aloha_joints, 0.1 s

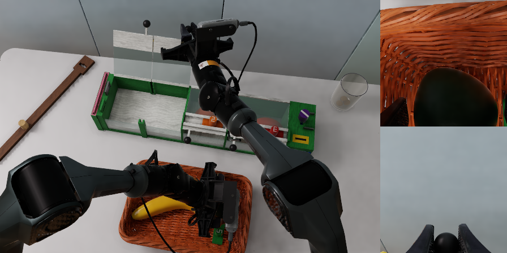R joints 36 137 -105 41 -17 -30, 592 41 215, 88 41 -23, 39 -91 -14, 18. L joints -50 124 -62 -60 15 94, 232 -86 39, 6 -52 -85, -100 -1 -6, 68. Camera 20 -35 939, 41 5 -91, 12 -99 0
[-0.876, 2.172, -1.087, -1.050, 0.254, 1.634, 0.68, 0.622, 2.386, -1.828, 0.708, -0.294, -0.525, 0.18]

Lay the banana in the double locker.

[-0.867, 2.118, -1.064, -0.944, 0.279, 1.525, 0.70, 0.616, 2.390, -1.821, 0.617, -0.306, -0.433, 0.11]
